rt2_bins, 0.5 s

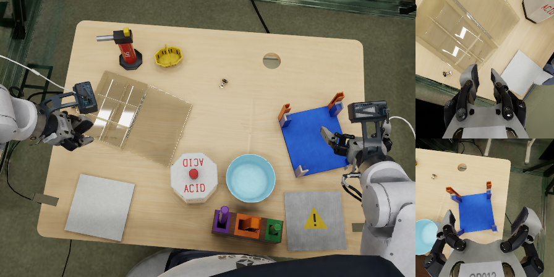R 448 -243 145, 80 13 -59, 16 -99 0, 126. L 393 355 90, 13 -50 -85, -87 -47 14, 25. Camera 125 50 1030, 29 2 -96, 8 -100 0

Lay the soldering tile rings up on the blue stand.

0 128 128 128 128 128 128 0 93 98 119 106 116 78 203
